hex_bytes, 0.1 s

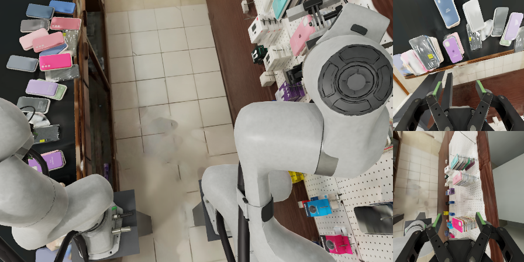R 303 482 330, 37 74 57, 83 -53 15, 91. L -563 1098 295, 0 100 6, 4 -6 100, 90. Camera 1423, 7 94 32, 100 -8 0

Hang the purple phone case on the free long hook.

7F68187E57F28057F70008687F494081280B6F7016
